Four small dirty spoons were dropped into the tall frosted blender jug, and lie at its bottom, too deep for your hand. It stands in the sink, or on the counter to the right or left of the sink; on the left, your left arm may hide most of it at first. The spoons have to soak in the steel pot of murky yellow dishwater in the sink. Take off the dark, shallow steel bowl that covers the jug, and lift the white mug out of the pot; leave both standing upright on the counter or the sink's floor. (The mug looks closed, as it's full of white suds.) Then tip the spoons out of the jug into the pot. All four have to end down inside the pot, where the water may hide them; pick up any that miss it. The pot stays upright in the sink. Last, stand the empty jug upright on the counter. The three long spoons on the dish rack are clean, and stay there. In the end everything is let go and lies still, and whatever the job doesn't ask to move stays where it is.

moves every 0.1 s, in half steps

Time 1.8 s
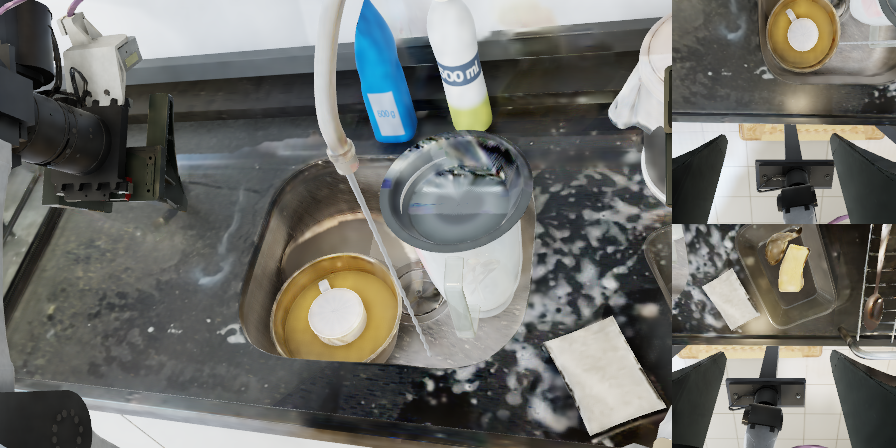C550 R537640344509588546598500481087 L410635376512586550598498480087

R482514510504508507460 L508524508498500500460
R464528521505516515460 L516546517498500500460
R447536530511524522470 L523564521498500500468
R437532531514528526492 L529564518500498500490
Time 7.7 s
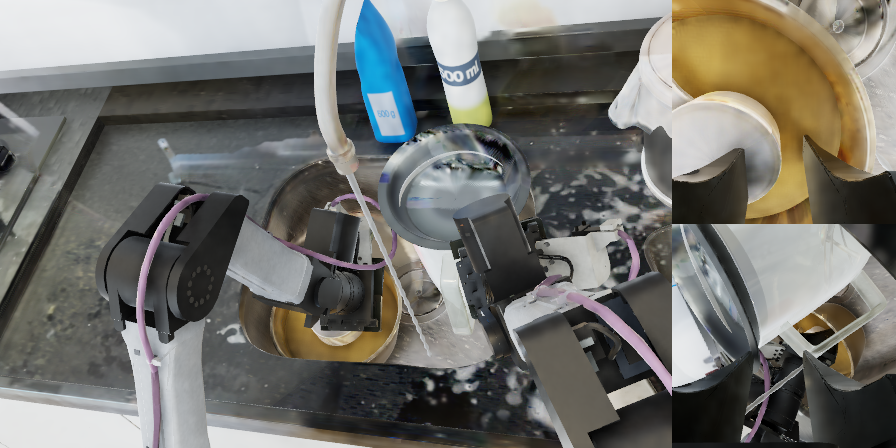C550 R476696384491563577510577437041 L439743394510586550598500482039

R499478521 L506486527505500497500
R501478520 L505488521505500497462
R501478520 L502494510502500500462
R501482514 L499496506502500500482
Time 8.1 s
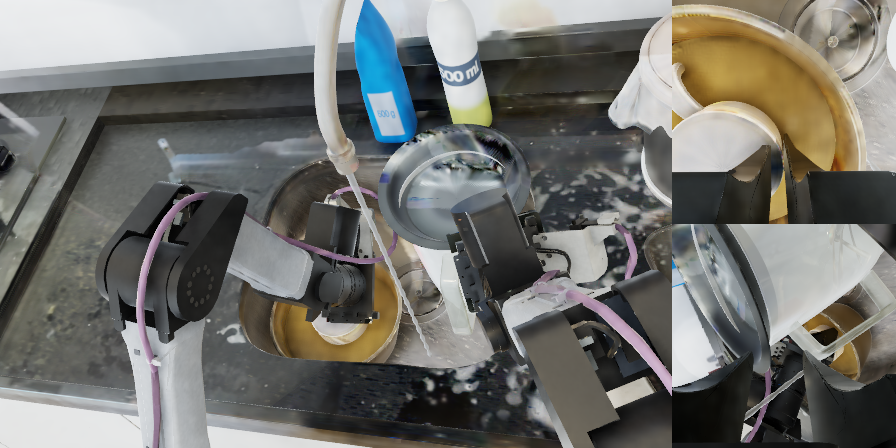C550 R476694386491562578510578439041 L440742397510585552598499482007

R502492508 L501496504502500500494
R503498503 L501496504500502500494
L501496504500502500494
R502500500500500500460 L501496504
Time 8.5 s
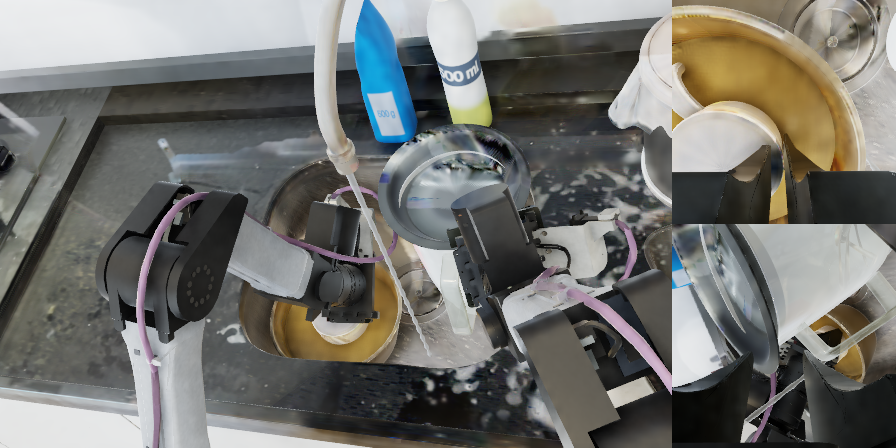C550 R476693387491561579510579439030 L440741397510585552598499482007

R500500500500500500460 L499498504
R500502498498500500481 L498498502
R501508494 L498498502
R499506494
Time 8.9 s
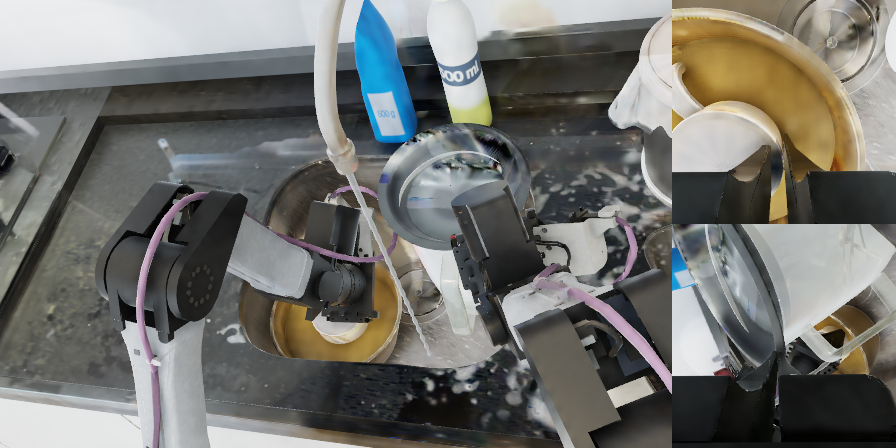C550 R476692388491561579509580440001 L440741397510585552598499482007

R499506494
R499506494
R499506494
R499506494 L494468499
R499506494 L487440499
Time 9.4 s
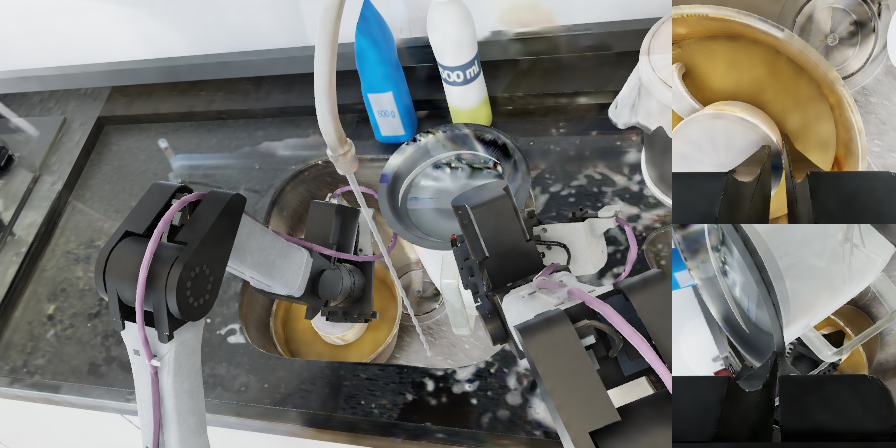C550 R476692388491561579509579440001 L439741395510587549598500481007

R499506494 L488430503
R499490496 L493408516511498495494
R501478496 L493402514511500495494
R500468498 L492406508510500498494
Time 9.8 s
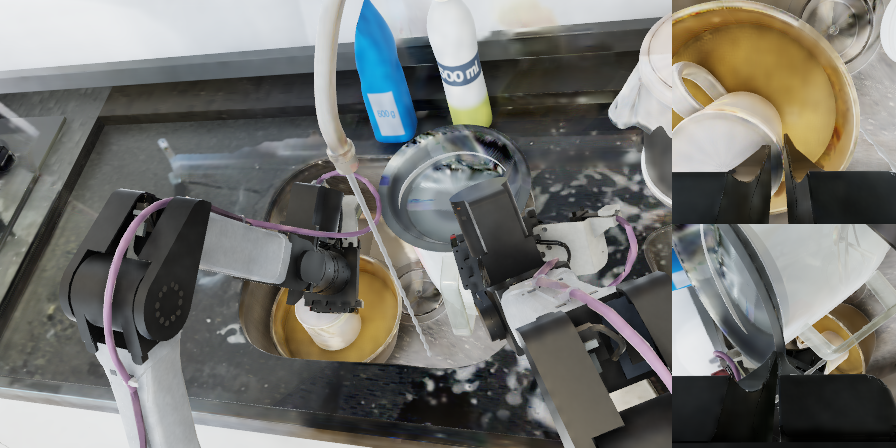C550 R476692387491563577510577437001 L437731395510587548598499482007

R500470500 L494430512510500498494
R499450506507498503500 L492416510510500498494
R498430509509498502500 L487396507508500498494
R498432511511500502500 L493404516512500497494
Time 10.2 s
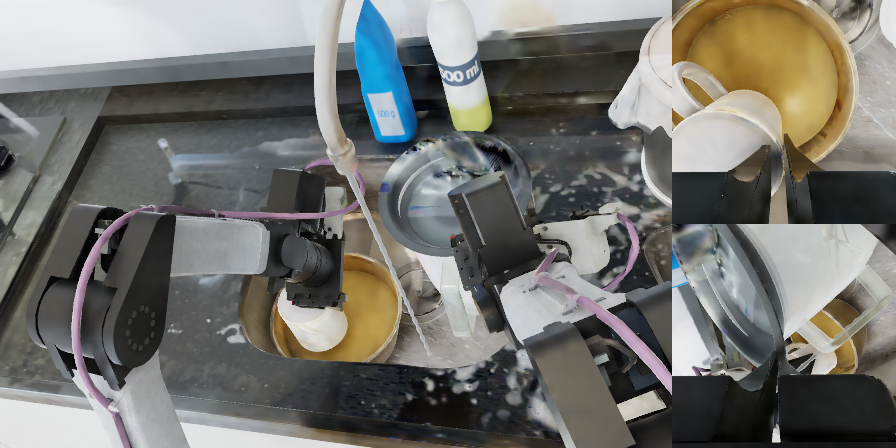C550 R476691385491567574511574434001 L434721392509589545598499482007

R498438517515500503500 L504426534520500496494
R496444519517500504500 L508458525516502496494
R496446519517500504500 L502478510508502498494
R496446519517500502500 L502480508508500498494
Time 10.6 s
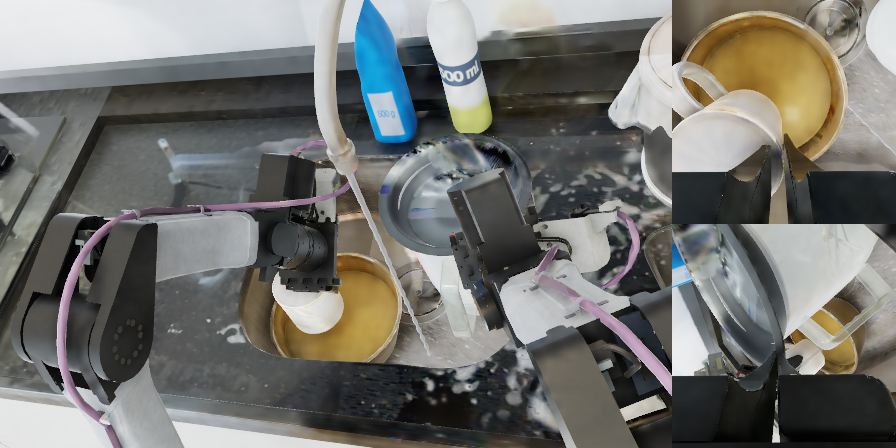C550 R476690384491567573511574433001 L434716395510587549598499482007

R496446519517500502500 L502480508508500498494
R496450519515500503500 L502480508508500498494
R498460517513500503500 L501484506
R500486508 L500492502
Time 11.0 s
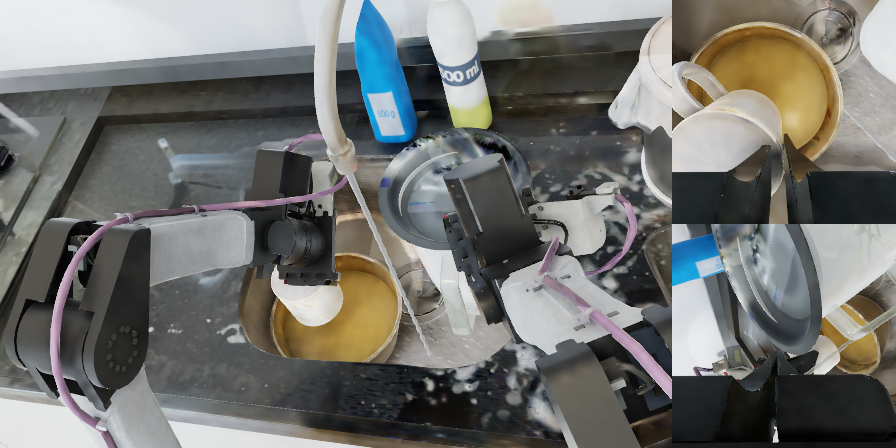C550 R475682387490561579509579440000 L435713396511585552598498482007

R504510499
R503516497 L497504497
R503514497 L497504497
R503514497 L499504496
R503514497 L499504496
R502514498 L499504496
R501514496 L497504497
R501514496 L497504497
R501514496 L499504496
R501512496 L499504496
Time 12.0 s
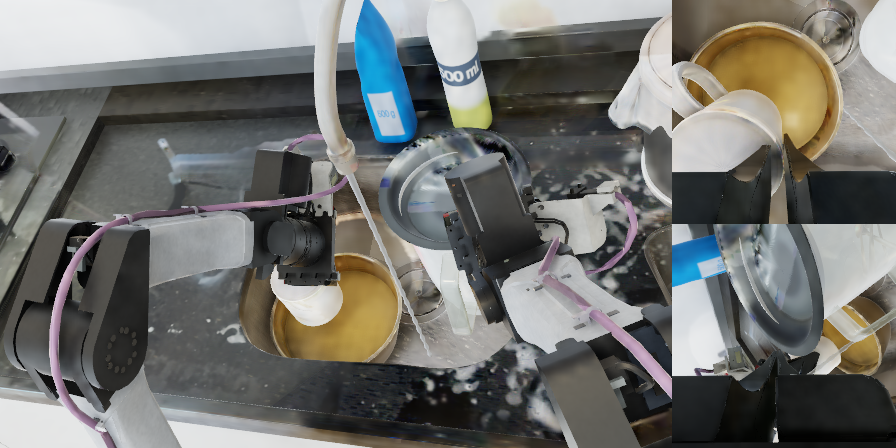C550 R476682387490561579509579440000 L435713396511585552598498481007

R501510496
R501508496
R500506498
hold
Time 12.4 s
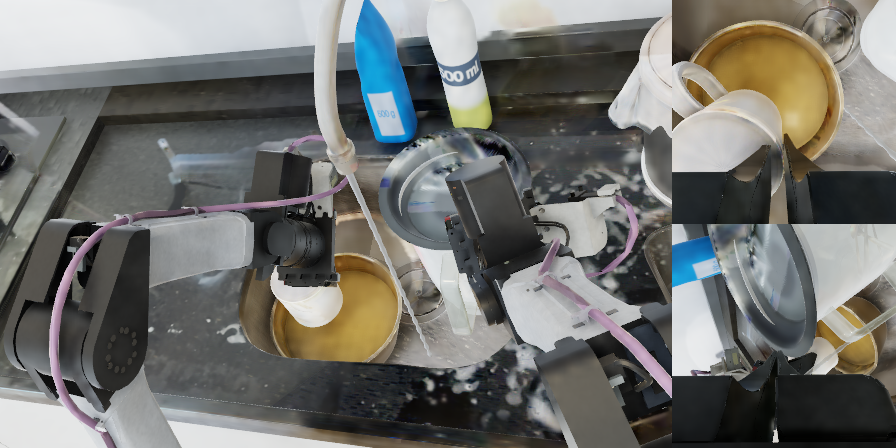C550 R476683387490562578510579439000 L435714396511585552598498482007

hold
hold
hold
R501502494500500500514 L498476509
R502506489500500500511 L498454517498504500494
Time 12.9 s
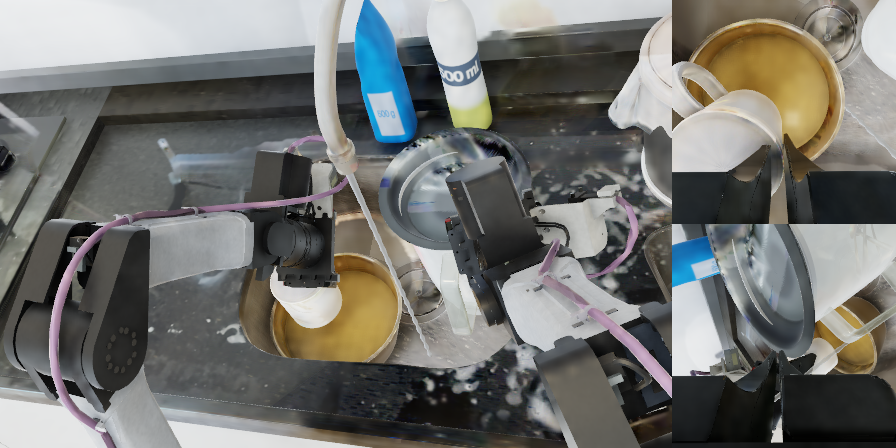C550 R476684387490562578510578439007 L434714394510586550598499481007

R503510485500500500521 L496428530
R502508483502500500512 L498400556509506496494
R500504484504500499520 L497388566513508493494
R500500484504500499513 L491392561511510493494
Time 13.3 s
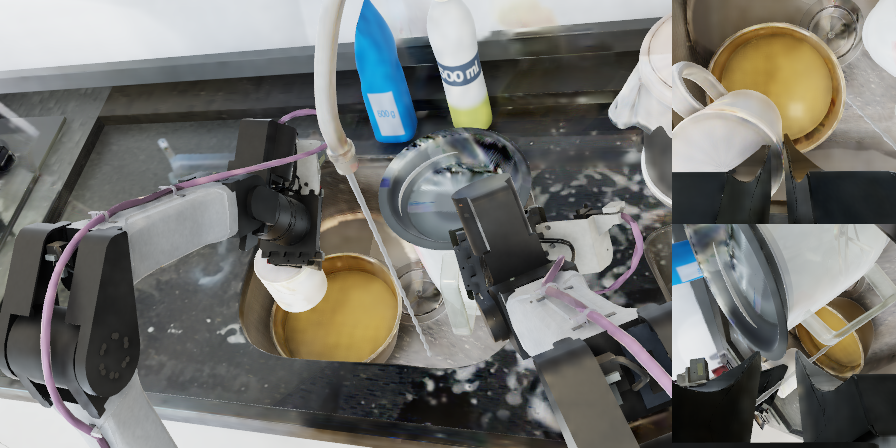C550 R477688384491563577510577438028 L432705397509587548598500480007

R501498494506500501512 L482406557509512494494
R499496504506502501505 L474416555507512494494
R497502515 L462426558507512494494
R496516519 L454438560505512495494
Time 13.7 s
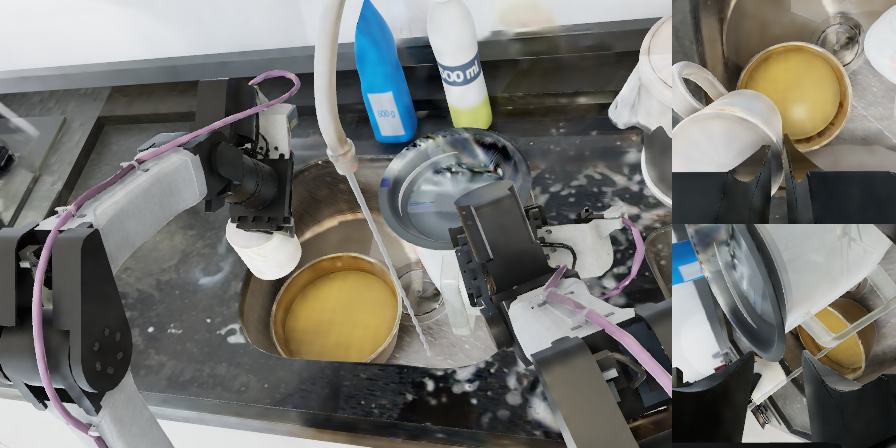C550 R477689385490561578509579439039 L425692405511586549597500478007

R495526524 L448456559503514495494
R496524528 L443476556499514496494
R497506523 L442492552497514497494
R496490519 L442498550497516495494
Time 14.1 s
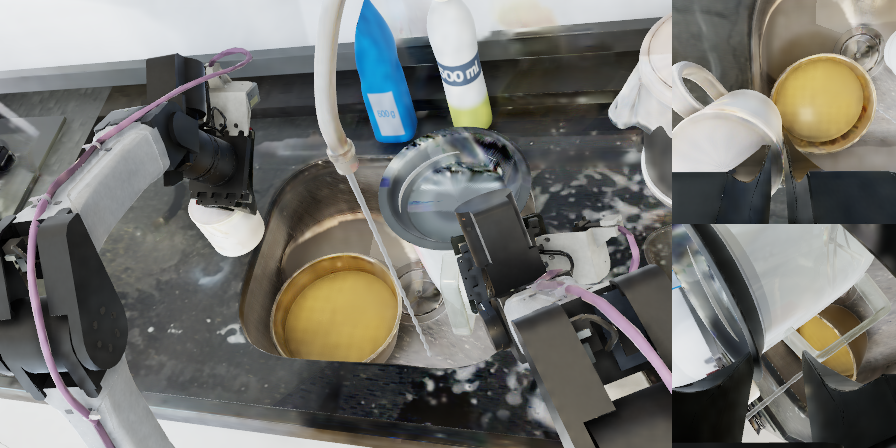C550 R476696386491564577510577437039 L414687412511586549597501475007

R498478519506500501500 L442496550499516494494
R498478519506500501500 L440496553501516494494
R498478519506500501500 L438498551501514494494
R498478519506500501500 L438500551501514494494
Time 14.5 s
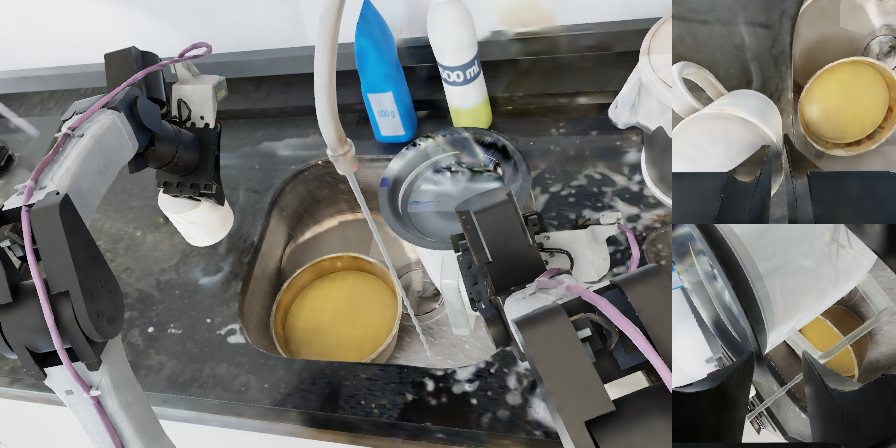C550 R476695387491563577510578438039 L402687418513587548596501472007

R497482515 L437502547501514494494
R498490509 L437504547503516493494
R499496504 L437506547505516493494
L434506546505514493494
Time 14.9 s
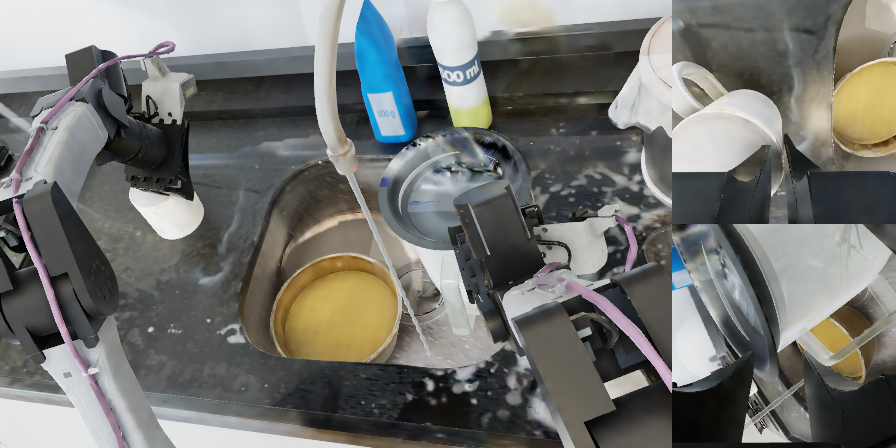C550 R476693388490562578510579439039 L389688423515587547595501469007

L436508543505514493494
L440510542505514493494
L460508534505514493494
L474516529505512493494
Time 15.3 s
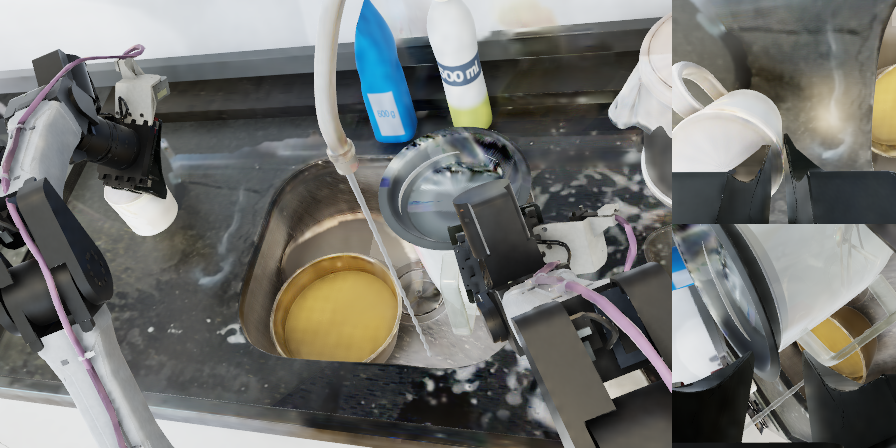C550 R476693388490562578510579439040 L378689427516587547594501466007

L483522524504510491494
L489522523504510491494
L492526520504506491494
L498524519505506493494
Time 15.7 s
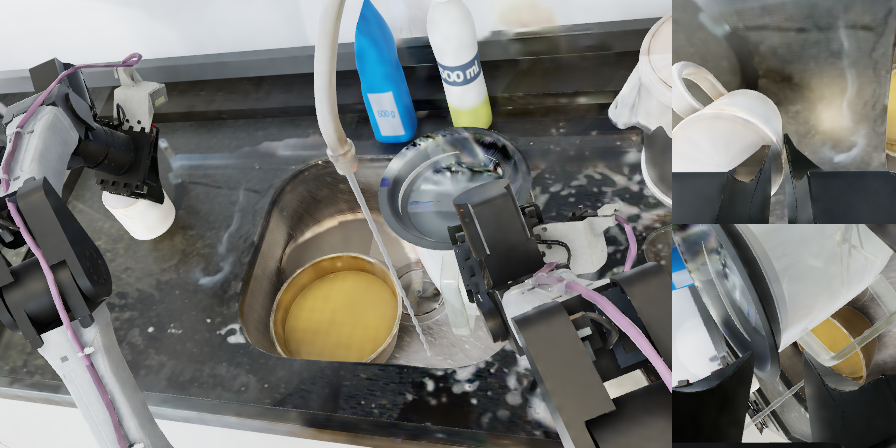C550 R476693388490562578510579439040 L376692428517587547593501464007

L502522518505506493494
L506530509500504490494
L508538506500504490494
L509542502498504490494
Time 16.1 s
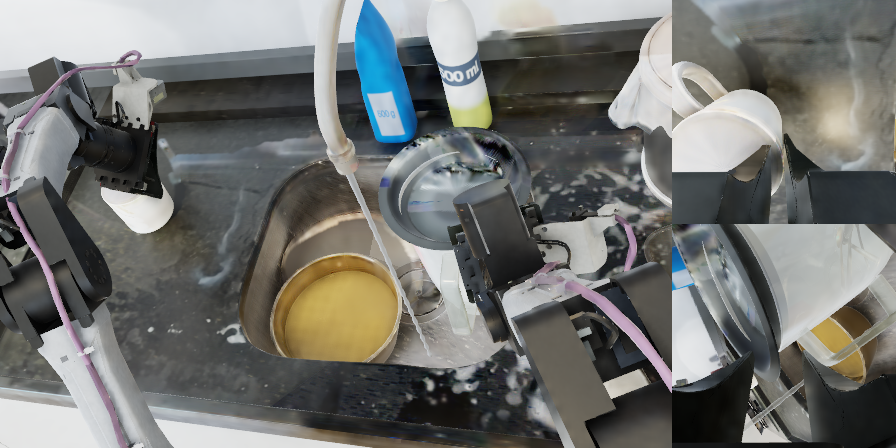C550 R476693388490561578510579439040 L375693430517585550593503464007

L510546498495504489494
L509542496495504489494
L508536500495504489528
L508532498495504489528
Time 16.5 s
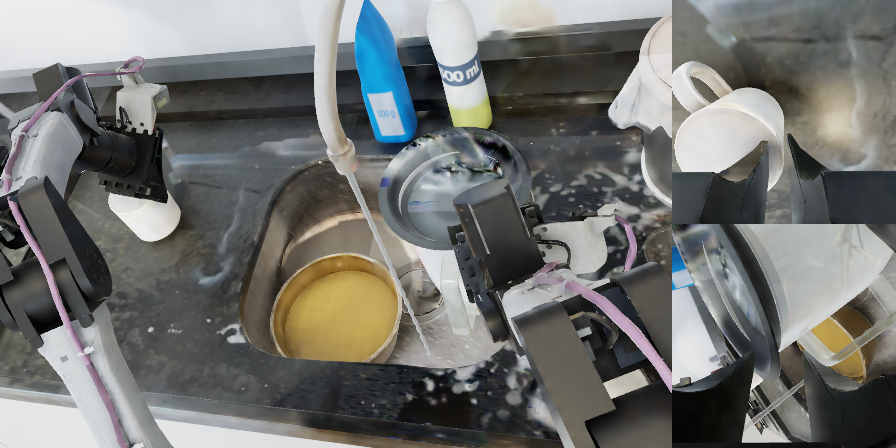C550 R476693388490561578510579439040 L375695430517585550593503463023

L508530498495502489521
L510530498495502489500
L510530498495502489500
L508530498494502491500
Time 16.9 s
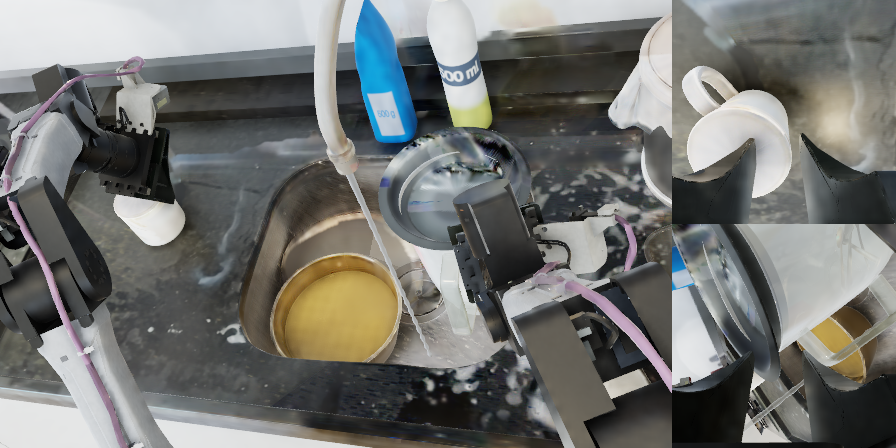C550 R476693388490561578510579439040 L376695430519585550593501463034

L505528497494502493500
L504516499
hold
L500494502
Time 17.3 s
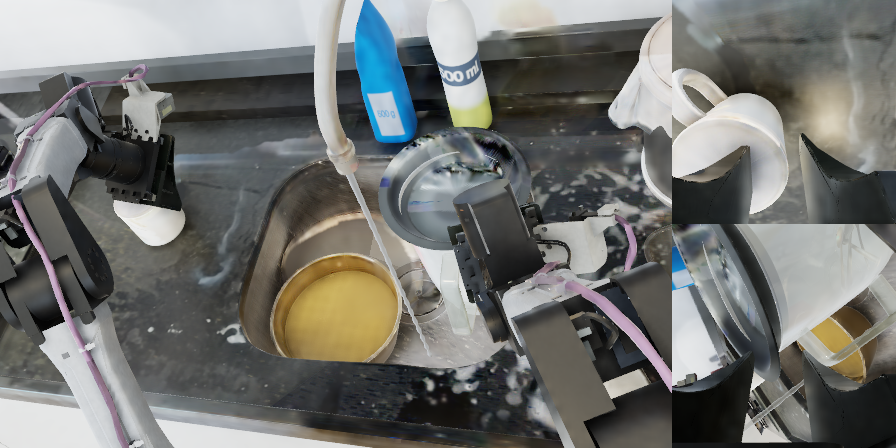C550 R476693388490561578510579439040 L377699430522585548592498462034

L500494500
L498494500
L498494500
L498494502
L498494502
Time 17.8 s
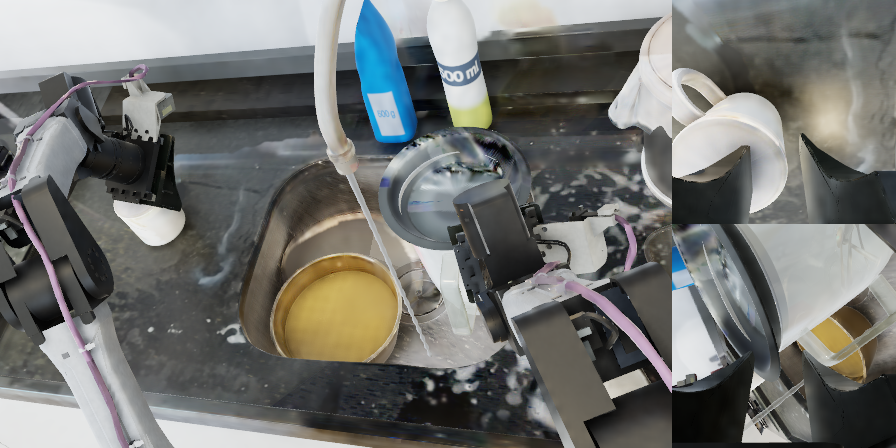C550 R476693388490561578510579439040 L377699430522585547592498462034

L498496502
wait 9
R498504502 L498476498
R497508507 L497454495
R499508506 L494436493
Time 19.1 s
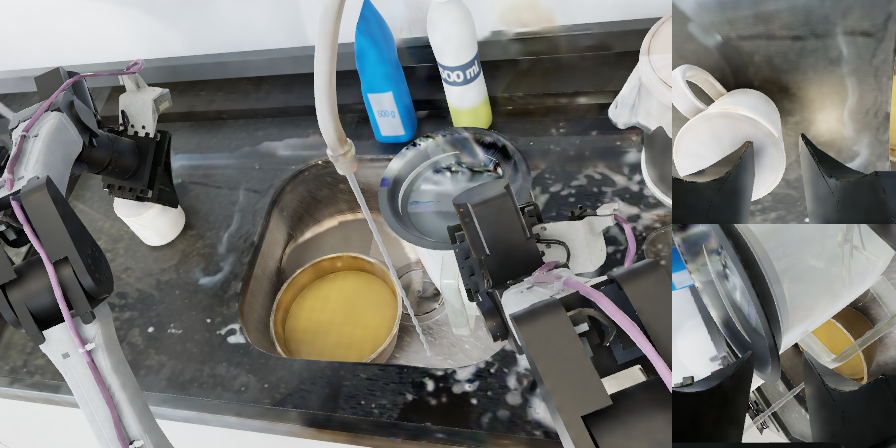C550 R476694389490561579510579440040 L377696429522586546592497462034

R500506502 L492426494
L490418494
L491414496507498503500
L493432497507500503500
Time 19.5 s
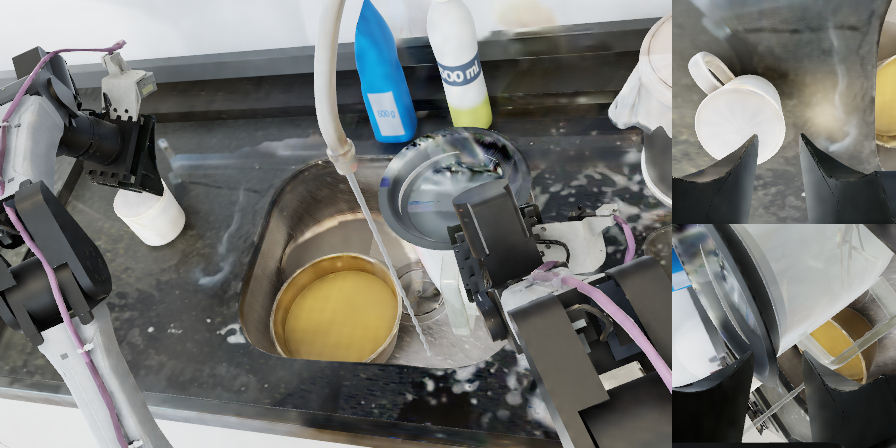C550 R476694389490561578510579439040 L376685428522586546593496462034

R500500500500502500460 L498454498507500503500
R500500500500502500460 L500474498
R500500500500502500482 L499480496
L499478496
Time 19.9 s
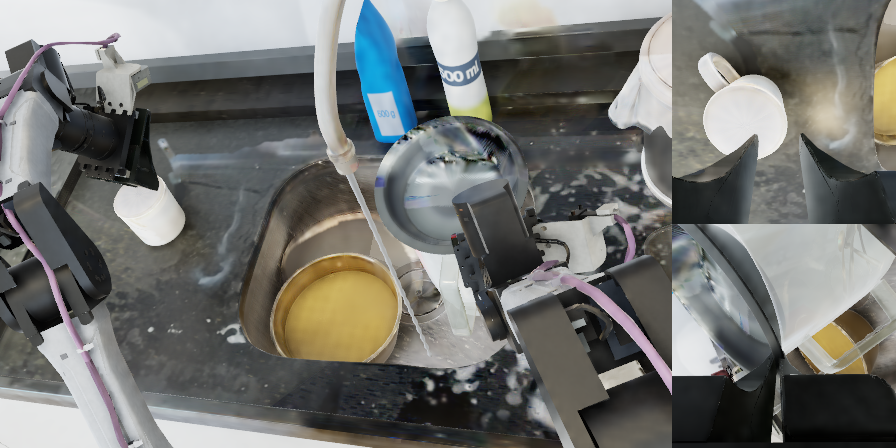C550 R476694389491561579510579440002 L375684428522586546592497462034

L499478496
L499480496
R500488498 L500480498
R500476498 L500486498
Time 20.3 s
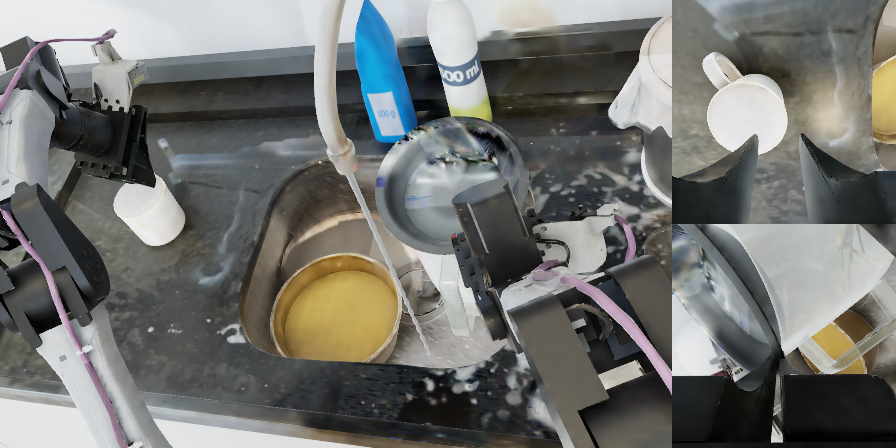C550 R476694389491561578510579439002 L375682428521585548592498462034

R500464500 L500496498
R500452502 L500504498
R499448504506498501499 L502506498
R497450507509498502499 L502506498
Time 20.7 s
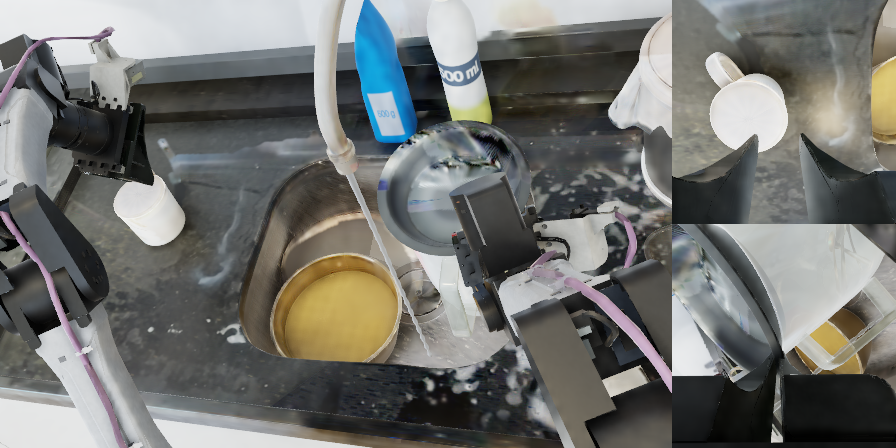C550 R476694388493565576510576436002 L375680428521585548593499462034

R495446507511498502499 L502506498
R495446505509498502499 L502506498
R495440507511498502499 L502506498
R496438509513498503499 L502506498
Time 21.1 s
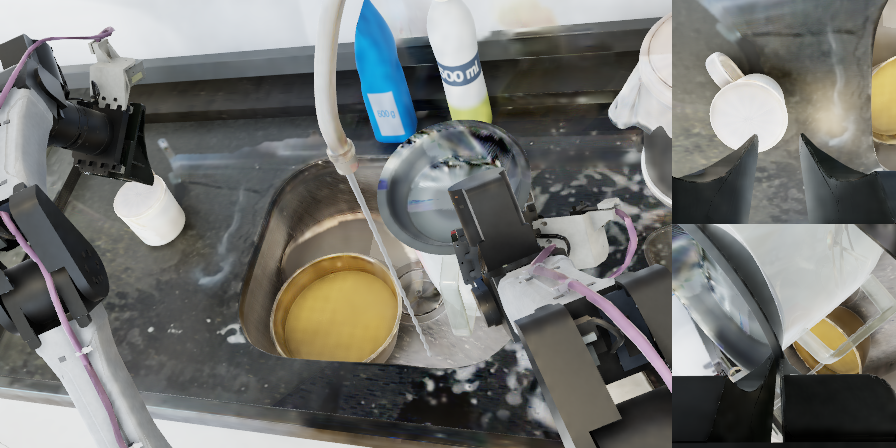C550 R477692388493566575510575434002 L375680428521585548593499462034

R494436512513498503499 L502506498
R494440512513498503499 L502506498
R495444513513498503499 L502506498
R494448512513498503499 L502506498
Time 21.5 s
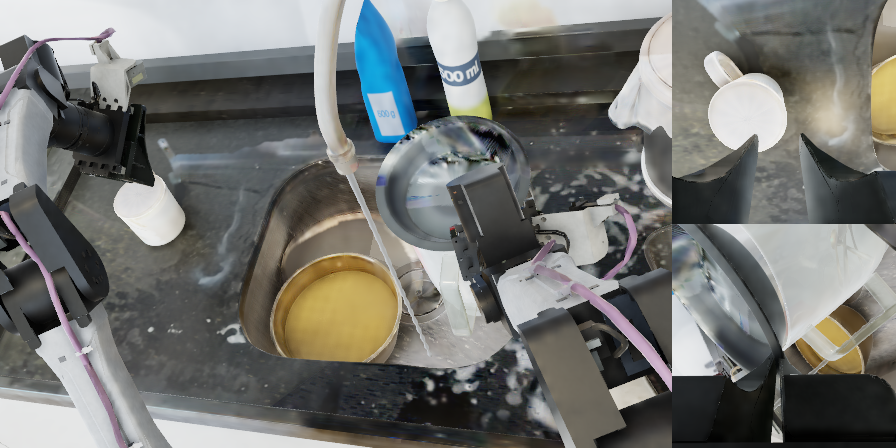C550 R477691388493566575510575435002 L375681428521585548593498462034

R494450510513498503499
R494450510513498503499
R496450509513498503499
R496458509511498504499
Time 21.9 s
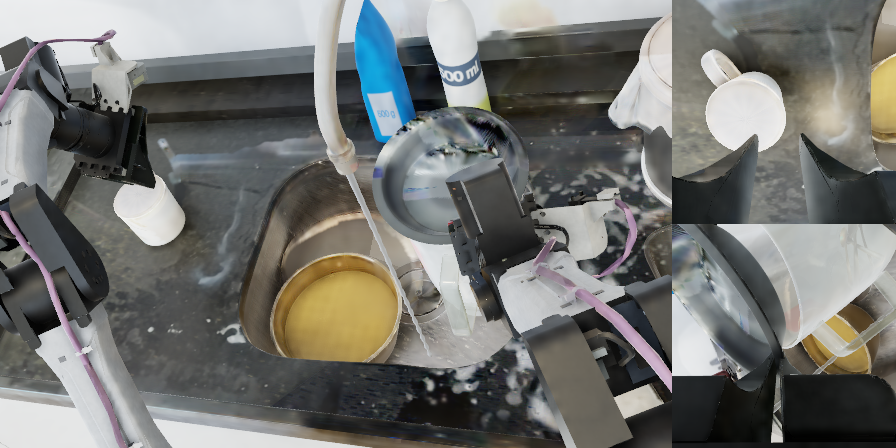C550 R476687389492563577510577437002 L375681427521585547593498462034

R495474507506498501499
R497492503
hold
R500504498
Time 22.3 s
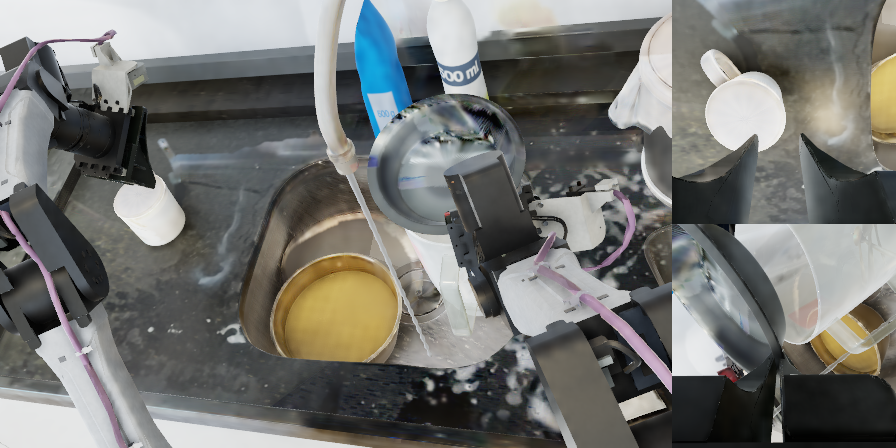C550 R476684390492561578510579439002 L375681427521586547593498462034

R500504498
R500504498
R500504498
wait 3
R474500494500494500499
R448498487498488498499
R426498482498484498499
R416496484500482498499
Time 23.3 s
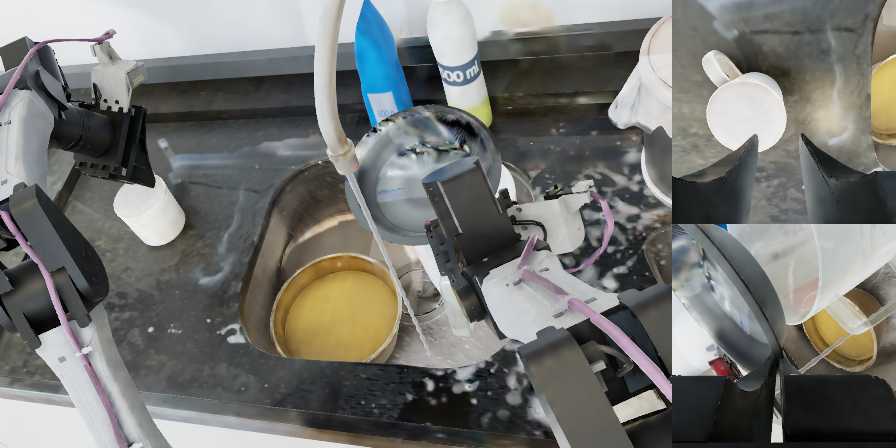C550 R468683387486562577515578439002 L375681428521585548593498462034

R417500486499482496499
R419510488497484495499
R421522487496484493499
R423528487494484491499
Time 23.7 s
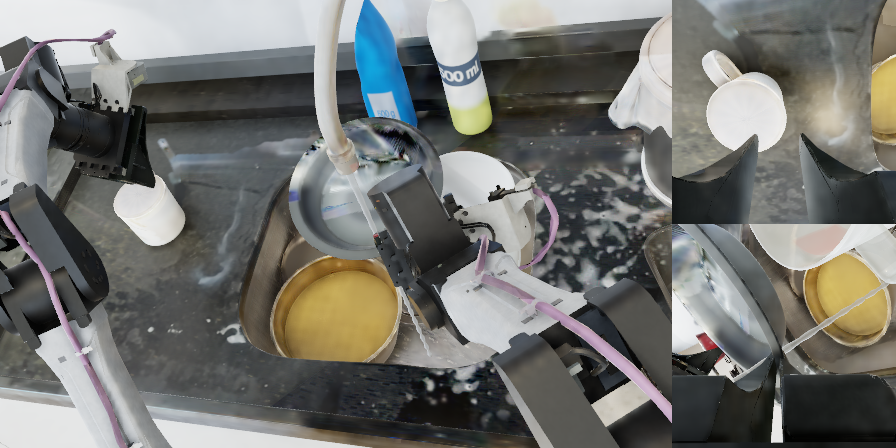C550 R453682383477562575523578442002 L375681428521585548593498462034

R423530487494484491499
R422528489494484491499
R420530489496484491499
R422532491494482491499
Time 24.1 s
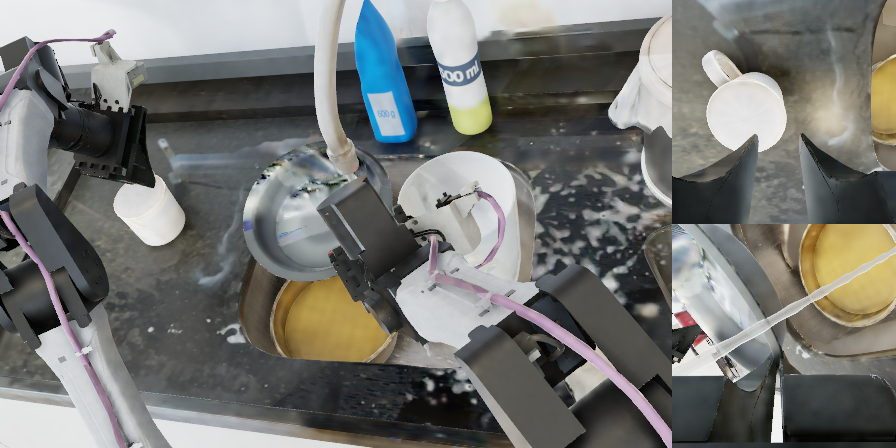C550 R439683380470564570531576443002 L375681428521585548593498462034

R421534495494482491499
R421536497492480492499
R416536499492476494499
R413538497490474494499
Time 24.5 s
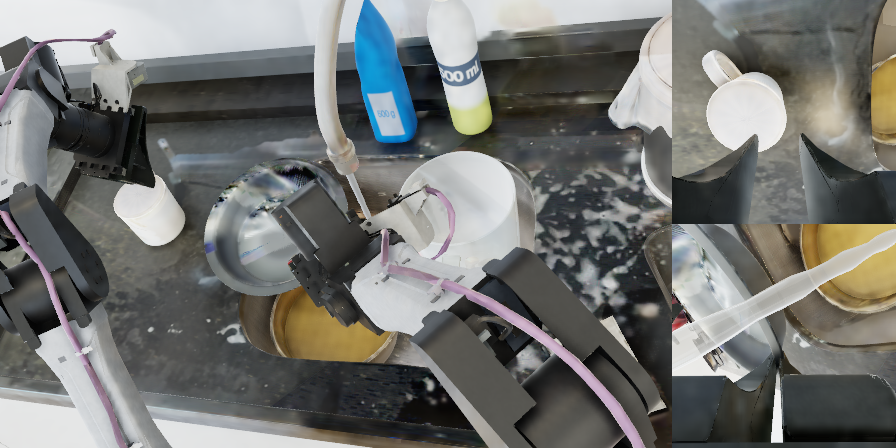C550 R426686381465567565539574445002 L375681428521585548593498462034

R412540499490470494499
R409542498488470494499
R409542498488468494499
R409542496489468496499
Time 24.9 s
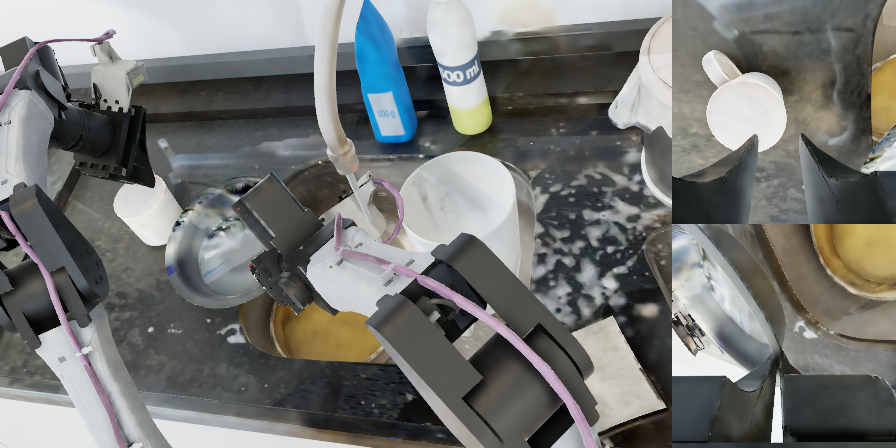C550 R412689382458571557549570448002 L375681428521585548593498462034

R409542496491466496499
R408544494489466496499
R408546492489464498499
R411546489491464498499
